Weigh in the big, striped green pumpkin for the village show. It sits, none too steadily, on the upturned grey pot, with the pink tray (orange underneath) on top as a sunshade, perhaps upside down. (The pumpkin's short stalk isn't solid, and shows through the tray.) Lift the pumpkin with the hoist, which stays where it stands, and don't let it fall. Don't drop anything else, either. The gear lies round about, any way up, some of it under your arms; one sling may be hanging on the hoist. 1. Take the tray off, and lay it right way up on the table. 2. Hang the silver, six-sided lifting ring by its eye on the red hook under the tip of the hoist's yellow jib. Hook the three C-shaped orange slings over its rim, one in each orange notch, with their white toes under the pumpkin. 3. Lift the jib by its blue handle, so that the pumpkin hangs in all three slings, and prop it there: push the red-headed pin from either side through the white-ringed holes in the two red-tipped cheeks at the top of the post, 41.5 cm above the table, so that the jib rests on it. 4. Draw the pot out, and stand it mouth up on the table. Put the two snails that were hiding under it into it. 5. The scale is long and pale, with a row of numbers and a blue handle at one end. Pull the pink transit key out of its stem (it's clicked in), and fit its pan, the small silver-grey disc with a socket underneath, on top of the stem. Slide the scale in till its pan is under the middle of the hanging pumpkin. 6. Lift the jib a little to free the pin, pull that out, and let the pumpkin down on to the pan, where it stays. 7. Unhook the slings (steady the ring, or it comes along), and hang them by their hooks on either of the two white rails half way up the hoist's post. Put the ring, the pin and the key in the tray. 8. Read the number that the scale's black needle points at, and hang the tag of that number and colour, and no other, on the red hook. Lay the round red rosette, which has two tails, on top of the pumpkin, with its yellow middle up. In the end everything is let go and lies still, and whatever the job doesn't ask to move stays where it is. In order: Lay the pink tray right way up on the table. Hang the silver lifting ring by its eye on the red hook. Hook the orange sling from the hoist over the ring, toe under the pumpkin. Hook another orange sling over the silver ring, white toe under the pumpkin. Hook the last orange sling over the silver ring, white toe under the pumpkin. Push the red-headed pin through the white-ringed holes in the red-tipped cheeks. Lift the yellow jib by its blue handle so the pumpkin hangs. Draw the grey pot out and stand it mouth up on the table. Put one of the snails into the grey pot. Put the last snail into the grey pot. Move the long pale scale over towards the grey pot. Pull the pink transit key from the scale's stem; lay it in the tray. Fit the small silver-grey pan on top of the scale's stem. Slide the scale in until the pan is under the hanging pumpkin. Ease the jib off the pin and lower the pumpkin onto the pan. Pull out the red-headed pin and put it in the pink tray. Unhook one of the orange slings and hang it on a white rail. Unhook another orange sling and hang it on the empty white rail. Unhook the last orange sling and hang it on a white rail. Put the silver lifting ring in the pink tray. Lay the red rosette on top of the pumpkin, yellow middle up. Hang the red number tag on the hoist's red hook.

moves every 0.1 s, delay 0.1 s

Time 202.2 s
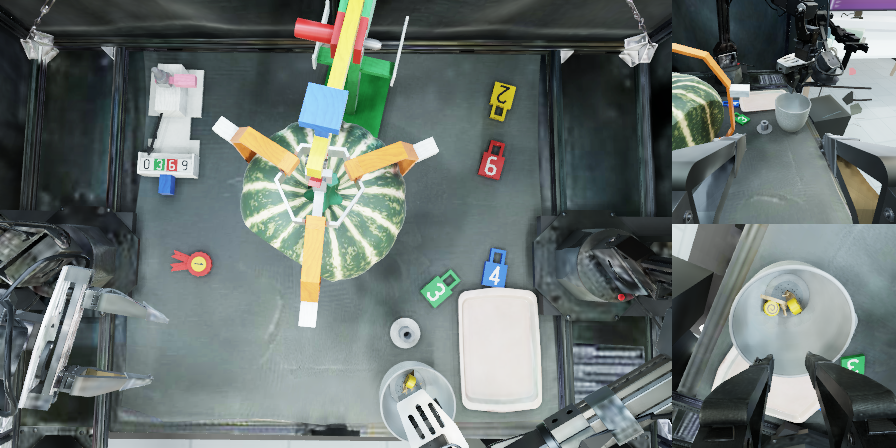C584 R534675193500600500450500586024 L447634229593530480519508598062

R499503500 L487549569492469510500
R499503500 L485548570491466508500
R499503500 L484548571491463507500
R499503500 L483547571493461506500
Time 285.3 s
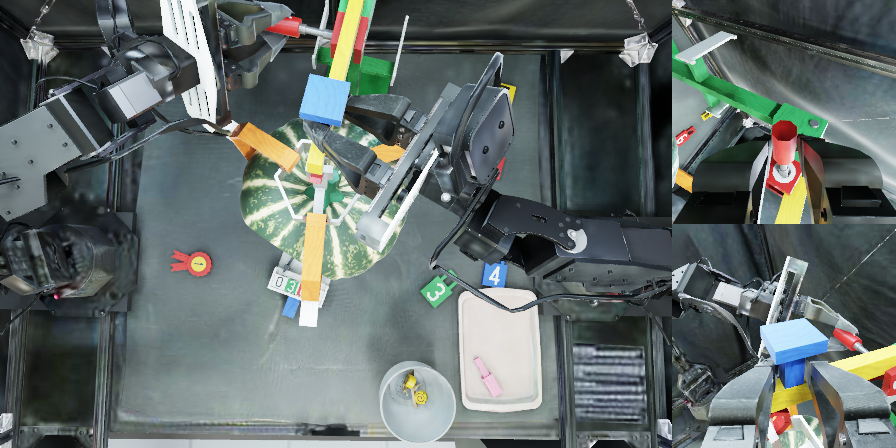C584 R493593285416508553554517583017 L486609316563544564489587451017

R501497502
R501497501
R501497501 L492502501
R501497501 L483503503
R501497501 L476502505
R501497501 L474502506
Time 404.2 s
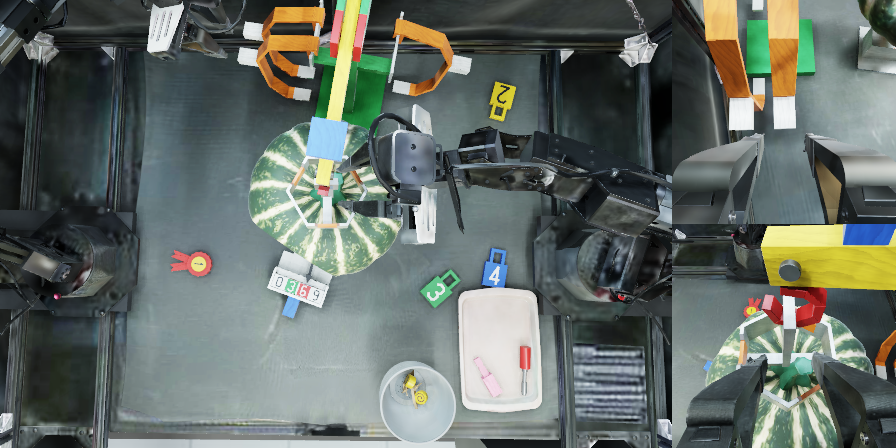C584 R499635275415552499499500600035 L457667339553584489521500598032

R488484499499502507500
R489484500499502506500
R490485501499502506500
R490486501500501505500
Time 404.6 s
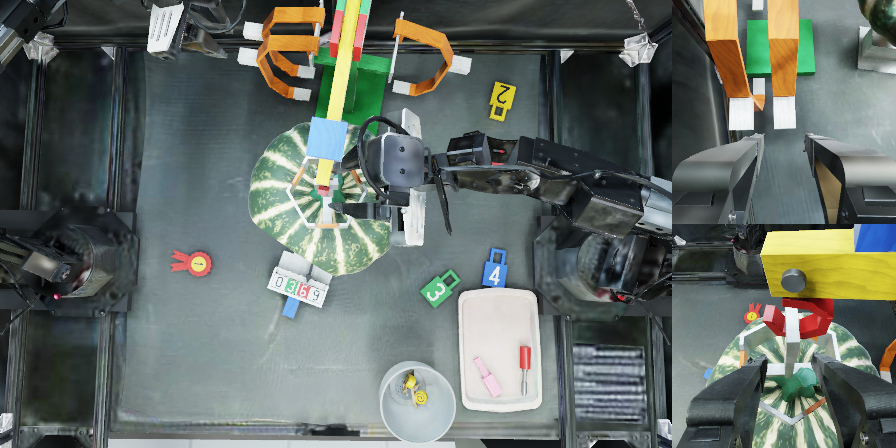C584 R496636275414551499499501600035 L457667339553584489521500598032

R491486500500501505500
R493483501500501505500
R495481501500501506500
R496481501500501506500
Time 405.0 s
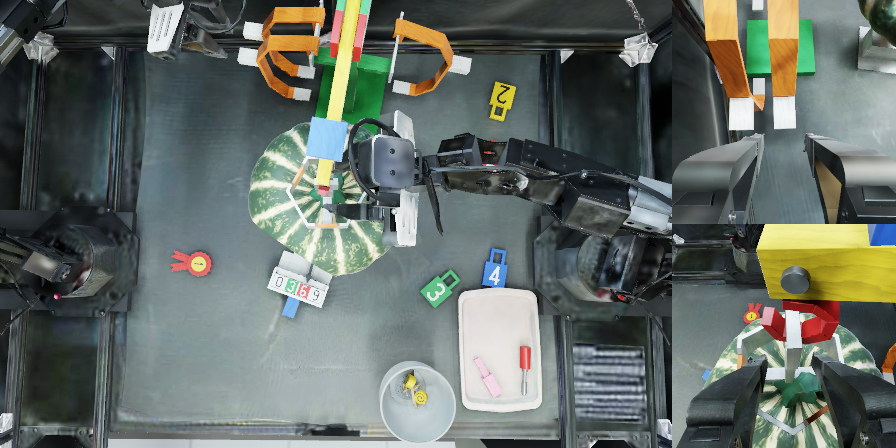C584 R495638275414551499499501600035 L457667339553584489521500598032

R496480501499502506500
R497481501499502505500
R497482501500501505500
R497483501499501505500
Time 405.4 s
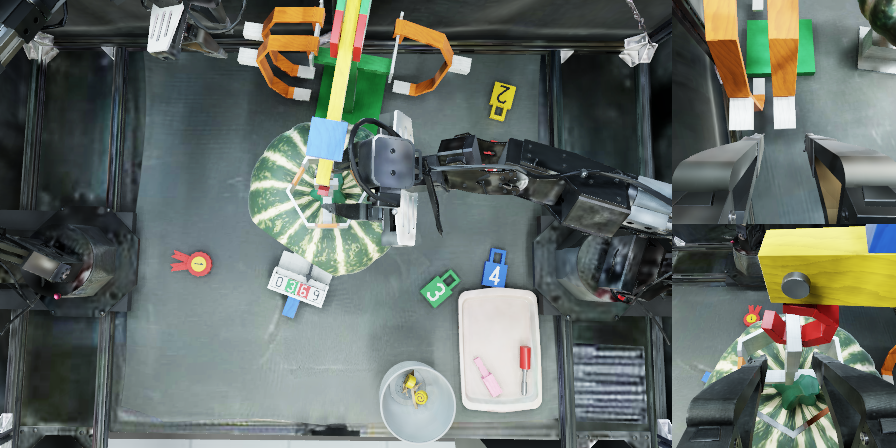C584 R495637275413550499499501600035 L457667339553584489521500598032

R497482501499502505500
R497483502500502504500
R498483501500502504500
R497482500499501505500
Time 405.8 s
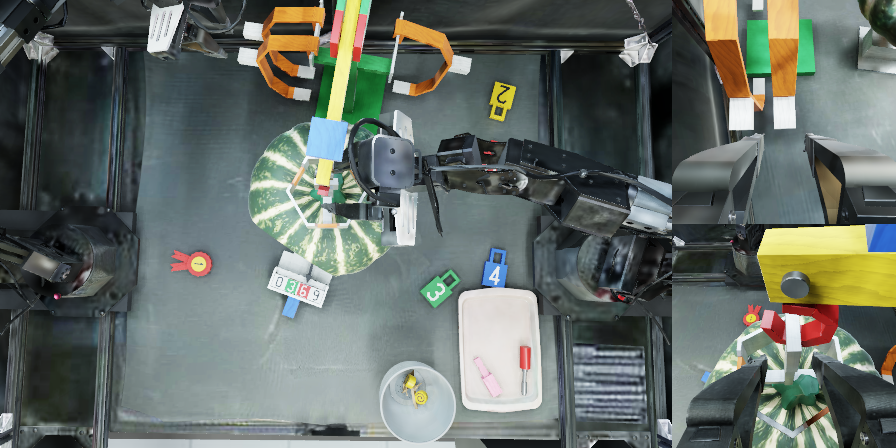C584 R495638275414550499499501600035 L457667339553584489521500598032

R497481501499501505500
R497481501499501505500
R497482501500501505500
R497481501500502505500
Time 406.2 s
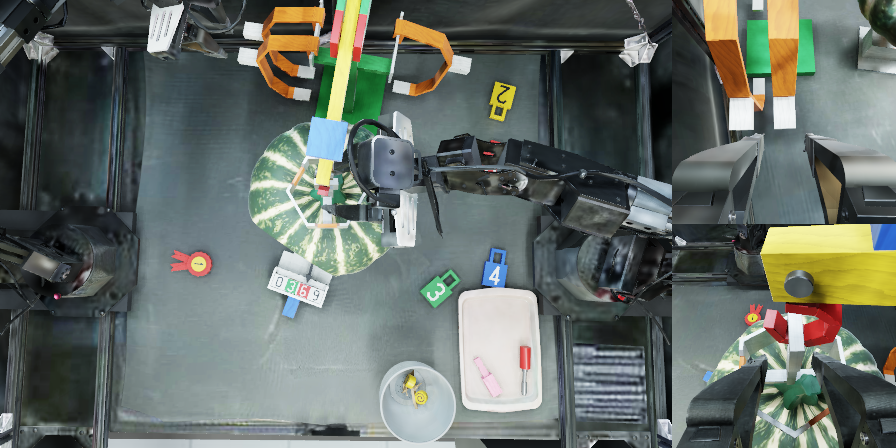C584 R495638274414550498499502600035 L457667339553584489521500598032

R497481502500502505500
R497481502500502505500
R497481501499501505500
R497480501499501505500
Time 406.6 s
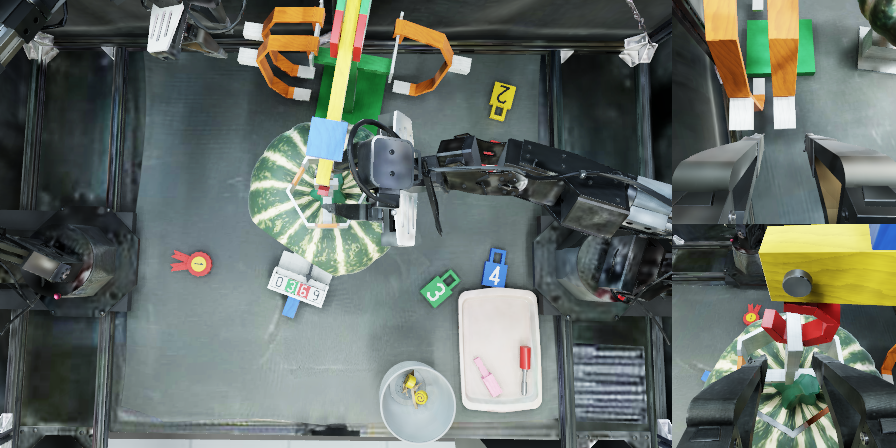C584 R495638275414550499499501600035 L457667339553584489521500598032

R497480501499502505500
R497480501500502505500
R496481502500501505500
R497480502500501506500
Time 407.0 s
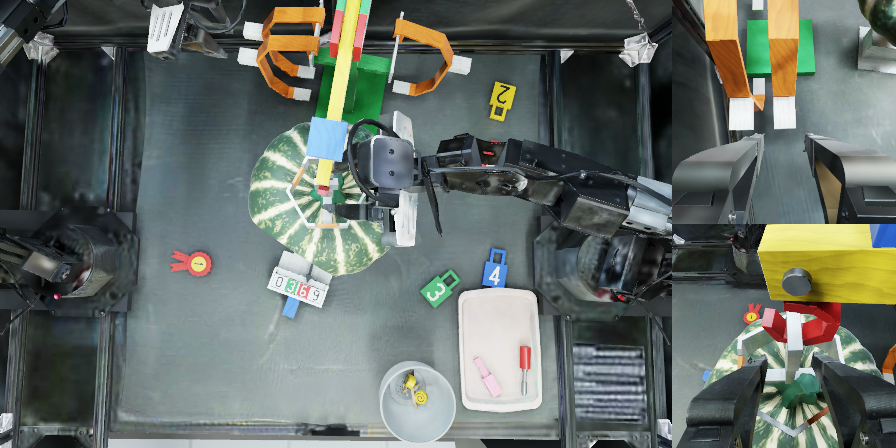C584 R495638275414551499499501600035 L457667339553584489521500598032

R497480501500501506500
R497481501500502505500
R497481502500502505500
R497480501499502505500
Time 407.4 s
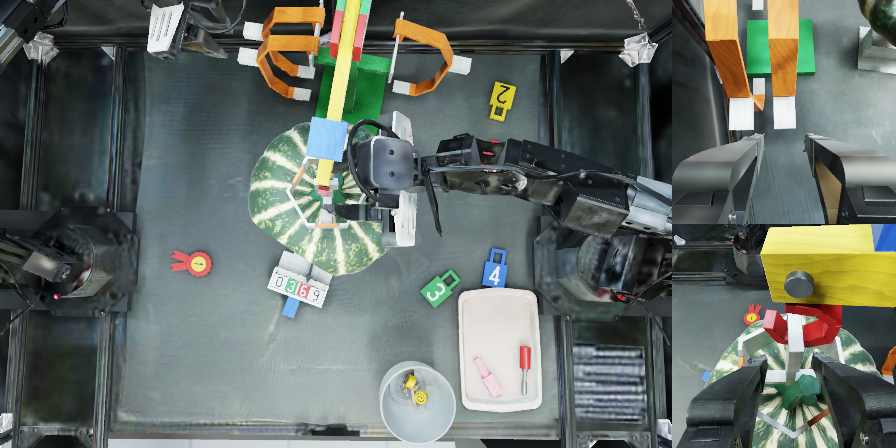C584 R494638275414550499499501600035 L457666339553584489521500598032

R497481501499501505500
R497481501499501505500
R497481501500502505500
R497481501500502505500
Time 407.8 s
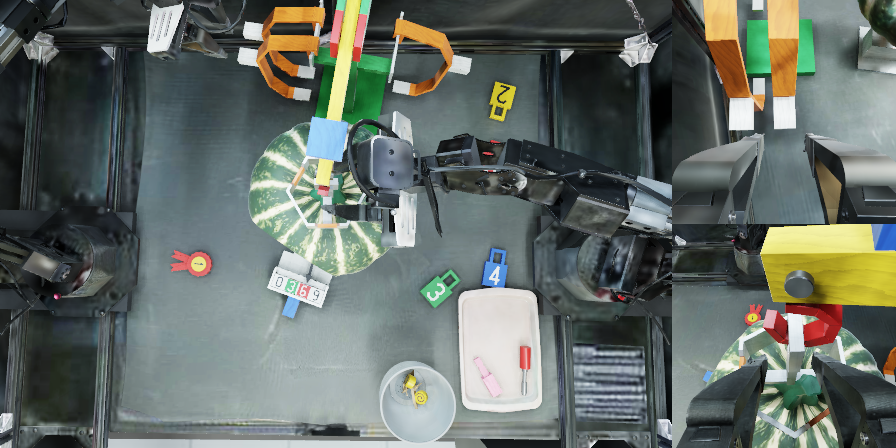C584 R494638274414551498499501600035 L457666339553584489521500598032

R497480501500501505500
R497481501500501505500
R497481501499501505500
R497481502500501505500
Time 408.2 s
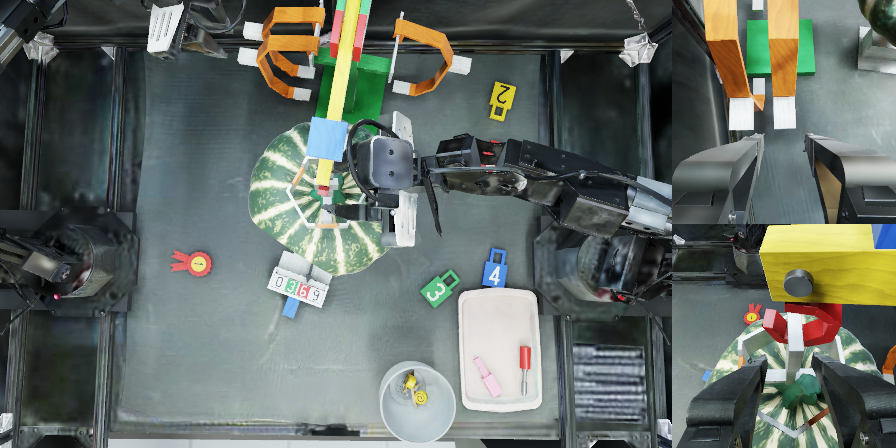C584 R494638275414551499499501600035 L457666339553584489521500598032

R497481502500502505500
R497481502500502505500
R497480502500502505500
R497481501499501505500
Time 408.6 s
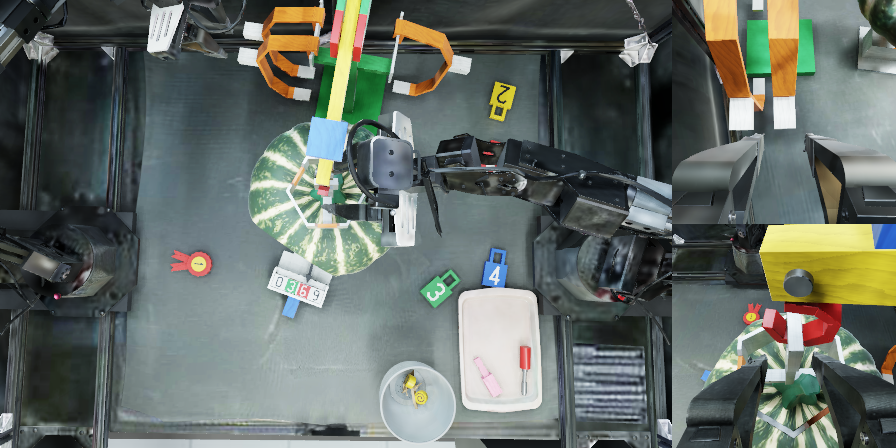C584 R495638275414551499499501600035 L457666339553584489521500598032

R497480501499501506500
R497480501500501506500
R497480502499502505500
R498482502499502505500
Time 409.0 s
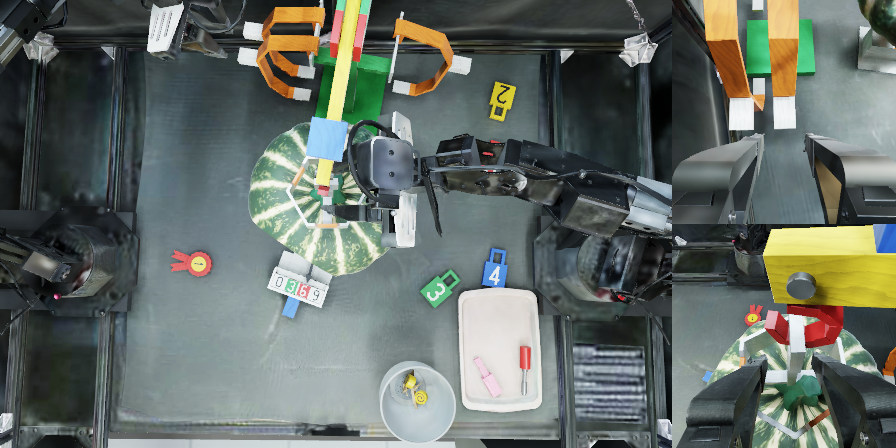C584 R494638274414550498499501600035 L457666339553584489521500598032

R498481502500502505500
R497482502500502505500
R497481501500501505464
R498482501499501505464
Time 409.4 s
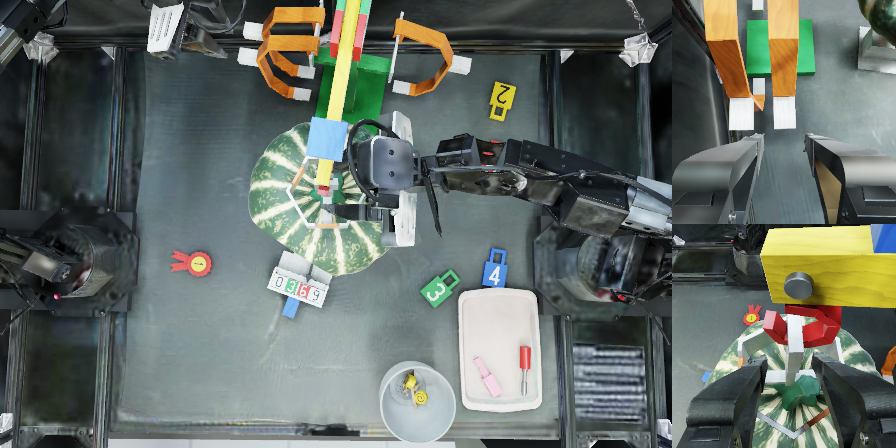C584 R494638275414550499499501600035 L457666339553584489521500598032

R498481501499502505478
R498482501500502505493
R498482501500501505493
R498482501499501505493
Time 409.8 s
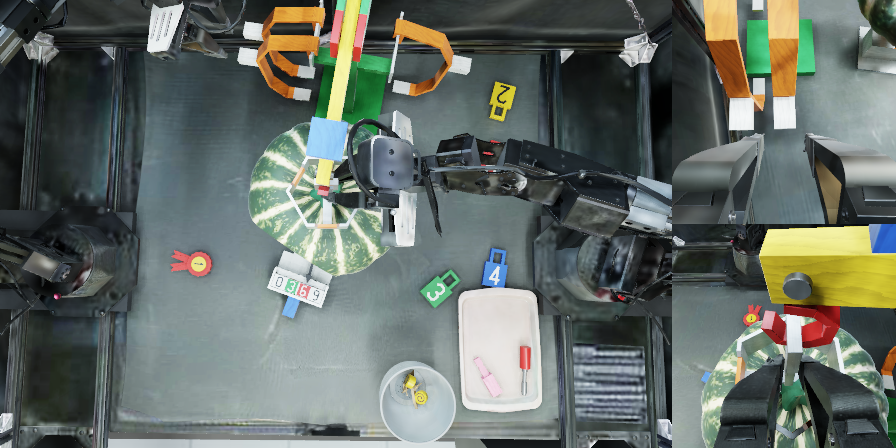C584 R494638275413550499499501600008 L457666339553584489521500598032

R498485501499501504493
R499488501499501503493
R499490501
R499491501500501502493
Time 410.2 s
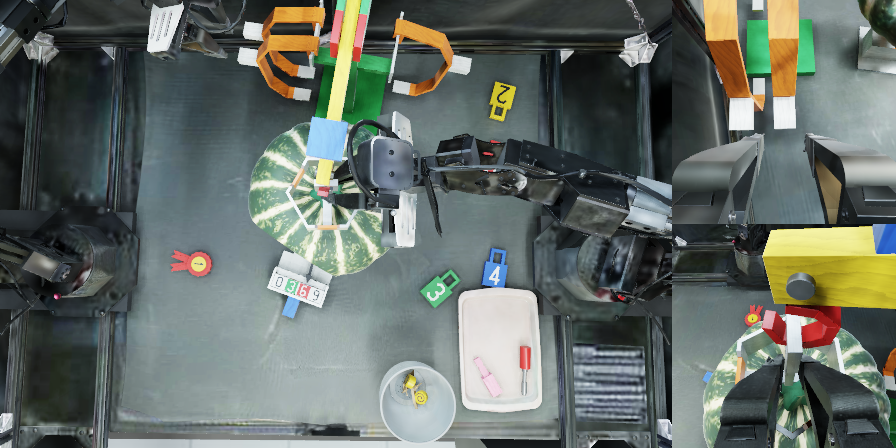C584 R494638274413550498499501600008 L457666339553584489521500598032

R499491502
R499491501
R499491501
R499491501
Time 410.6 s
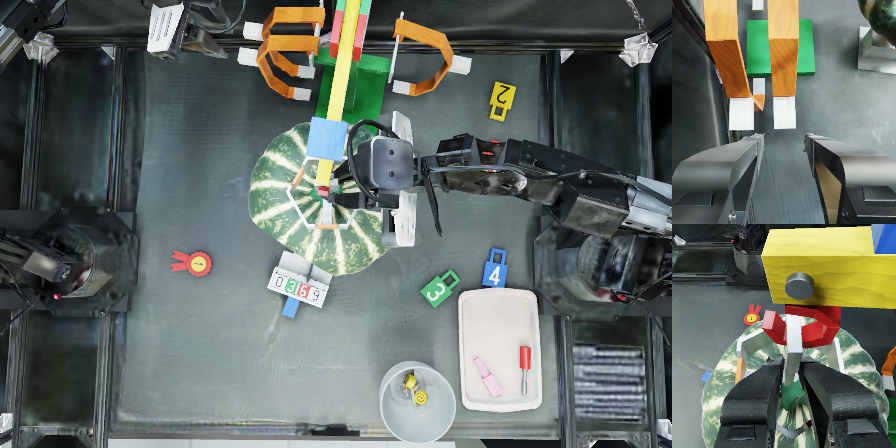C584 R494638275414550499499501600008 L457666339553584489521500598032

R499491501
R499491501
R499491501
R499491501
R499491501
R499490501
R499491501
R499491500
R499491501
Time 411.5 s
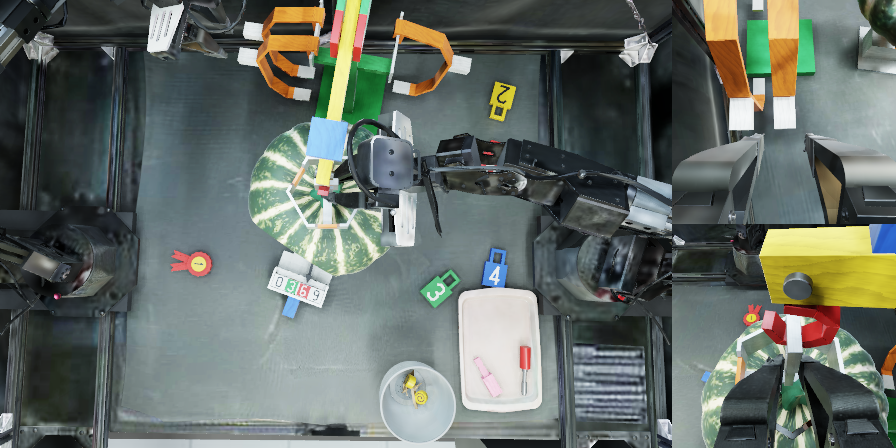C584 R494638275414550499499501600008 L457666339553584489521500598032

R499491501
R499491501
R499491500
R499491500
R499492500
R499493500
R499492501
R499493500
R499492500
R499492500
R499492500
R499492501
R499492501
R499492501
R499492501
R499491499494502502493
R498490497488504502493
R498489495483505502493
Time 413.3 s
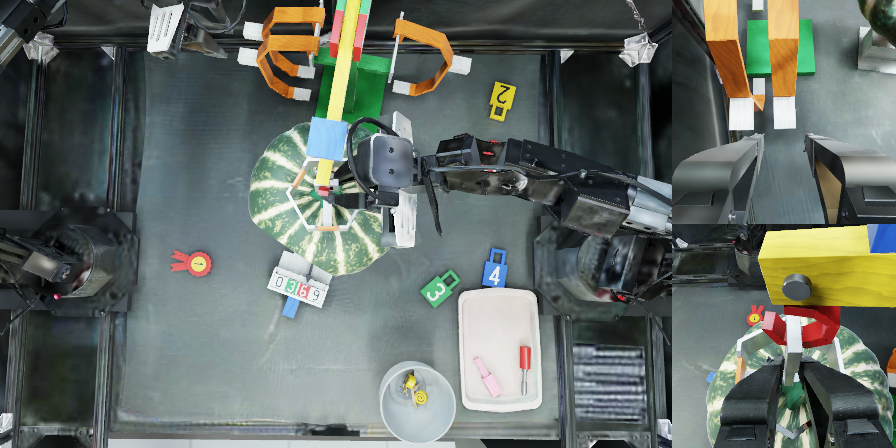C584 R494637274414550497500506600008 L457666339553584489521500598032

R498489495481506502493
R498490497480506502493
R498490498480506503493
R498492498480507503493
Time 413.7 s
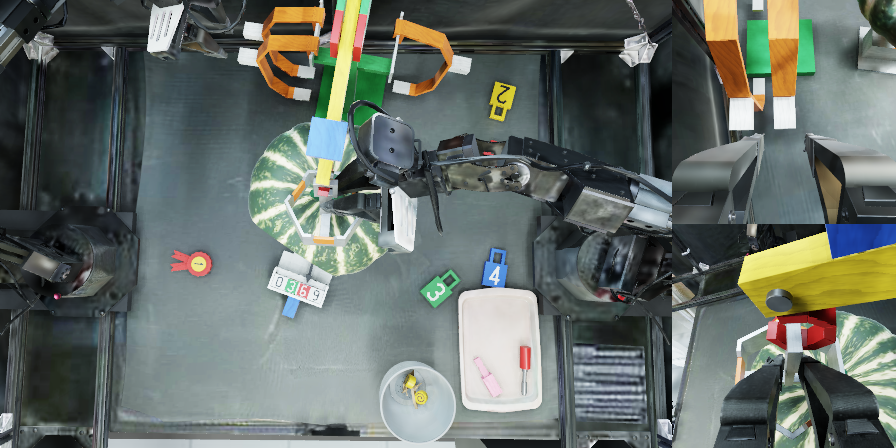C584 R494636271413549492506526596008 L457666339553584489521500598032

R498492497480507503493
R499495497481507502493
R499498497481506501493
R500501500488504501493
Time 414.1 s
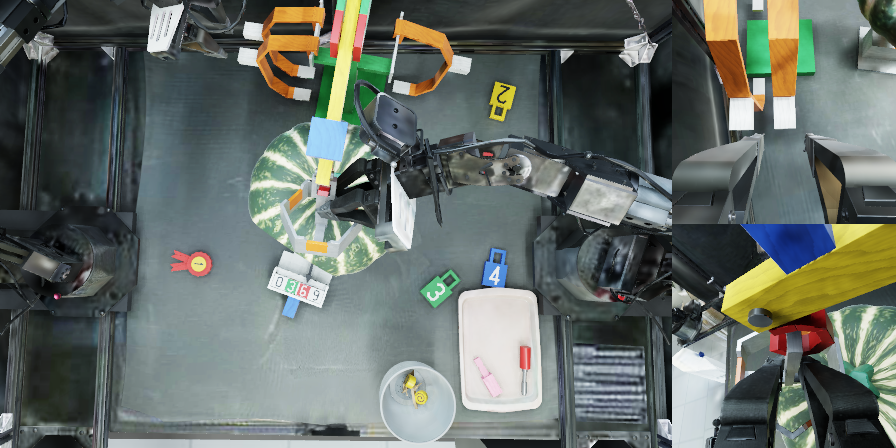C584 R493633269411543487512551585008 L457666339553584489521500598032

R501503502495502500493
R501503503
R501502504
R501502503
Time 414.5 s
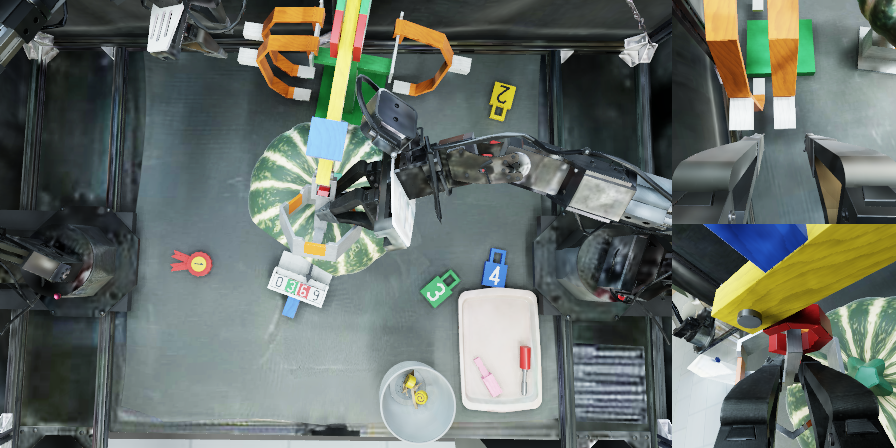C584 R493633268411542485514557581008 L457666339553584489521500598032

R501501503
R501501503
R501501503
R501501503
R501501502
R501500502
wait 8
R500499498499501501493
R500498494498500502493
R499492491498500502493
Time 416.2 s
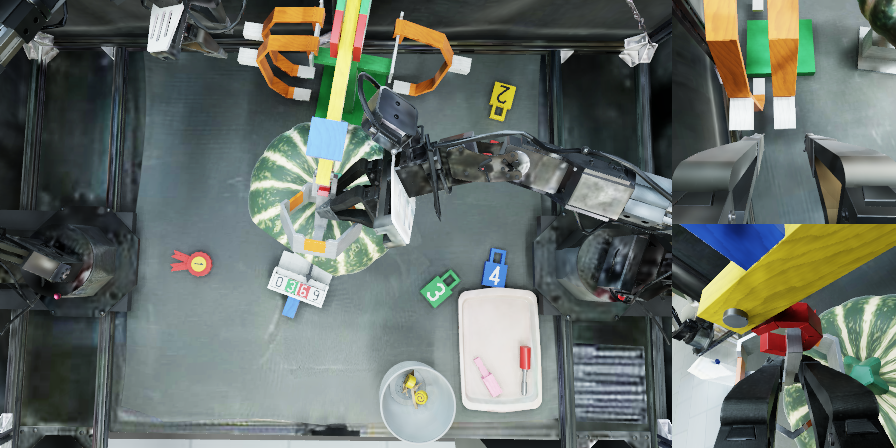C584 R493634269410542486515558580008 L457666339553584489521500598032

R498487489499499503493
R498484488500499503493
R498483488
R498483489
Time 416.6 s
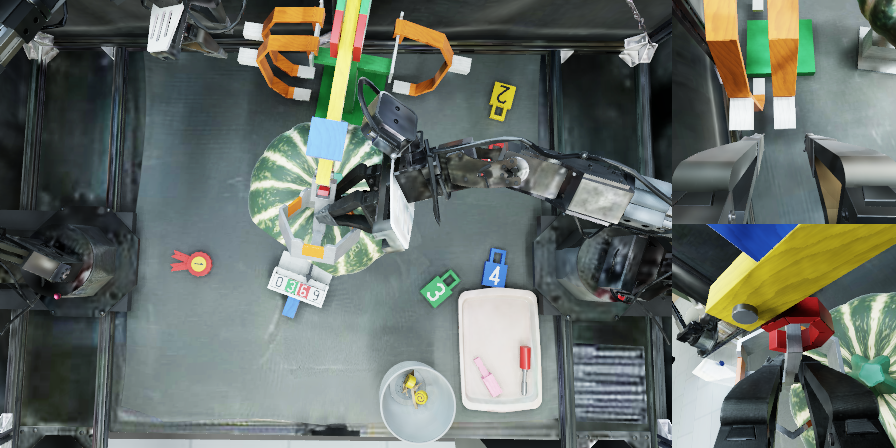C584 R493634267410541486515560579008 L457666339553584489521500598032

R498483488
R498483488
R498482487501499502493
R498484491
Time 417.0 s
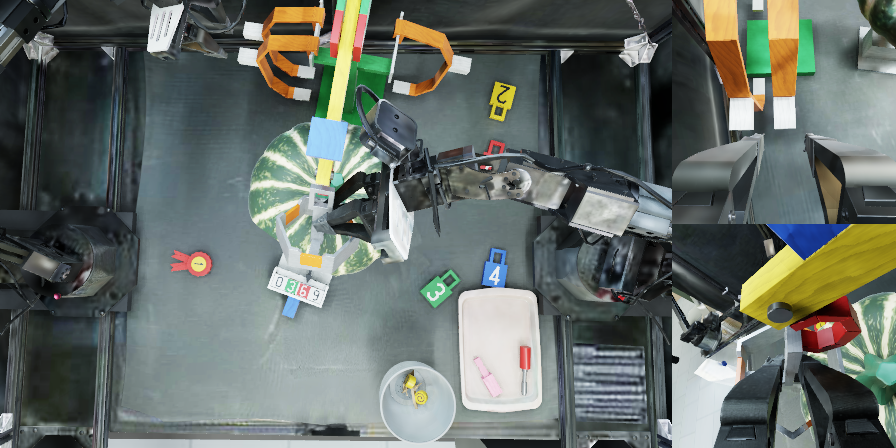C584 R492632264410541486515560578008 L457666339553584489521500598032

R499486494502499503493
R500490497501499502493
R500495497
R500494497
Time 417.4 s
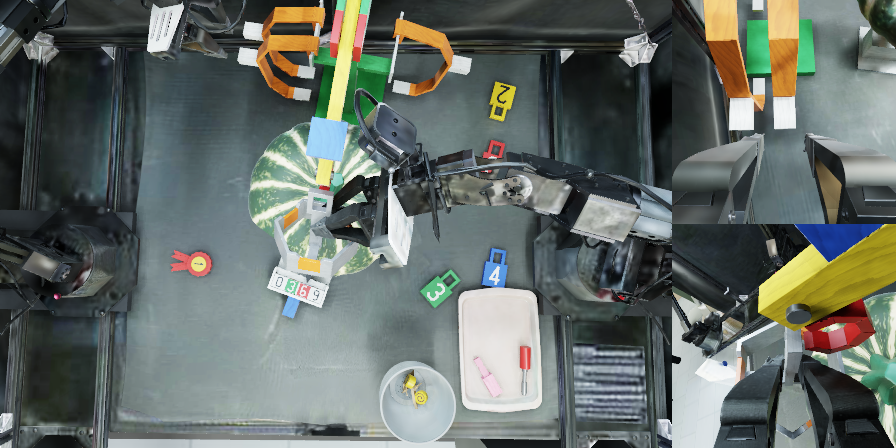C584 R492630263410541486515560578008 L457666339553584489521500598032

R500494496
R500495497
R500495497
R500495497
R500495497
R500495497
R501495498
R501495497
R500496498
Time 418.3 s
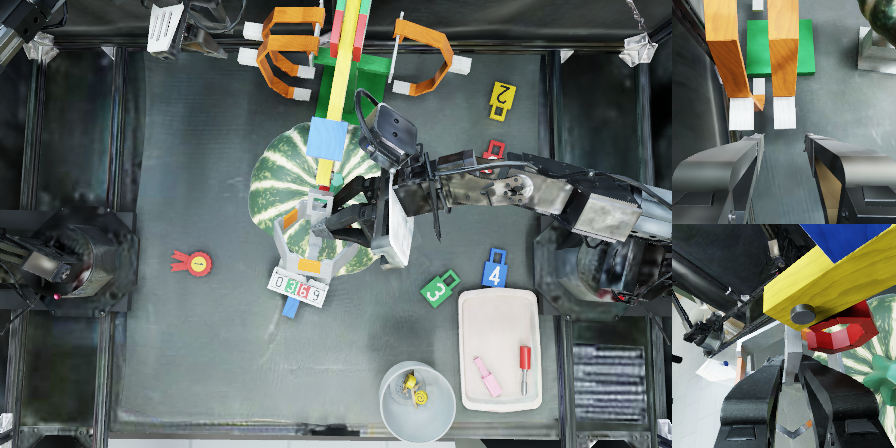C584 R492630263410541486515560578008 L457666339553584489521500598032

R500498498
R500498498
R500497498
R500498498
R500498499
R500498499
R500498499
R500498499
R500498499
R500498499
R500498498
R500498499
R500498499
hold
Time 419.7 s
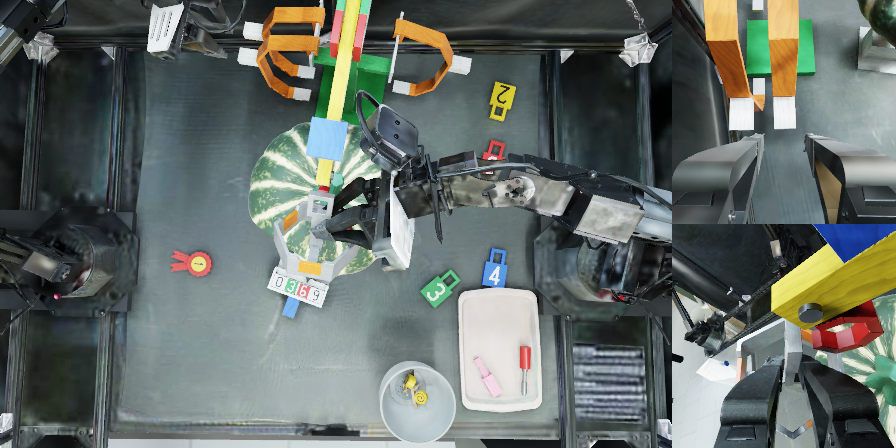C584 R492629262410540485514560579008 L457666339553584489521500598032

hold
R499495491 L490495489502505497505
R497490482501500500493 L481491478504511494505
R503492471504495500493 L475495457503520492510
R510497467506492500493 L473503444500526491508
R524505461510484500493 L478517431494533491512
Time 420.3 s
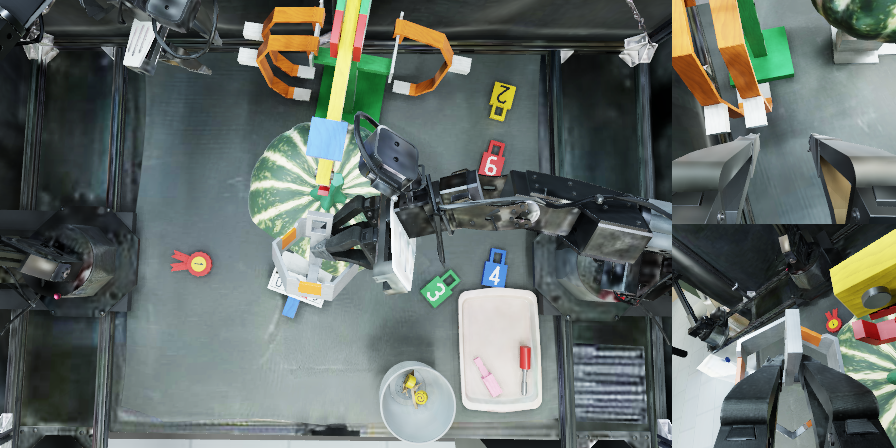C584 R492627255410540483511558581008 L451664329556581482539493592041

R536514456515476499493 L481528425490537491509
R545527458518470498493 L482538425486538492513
R550536461518467496493 L481542427483538493509
R551548467517466494493 L481545428480537495508
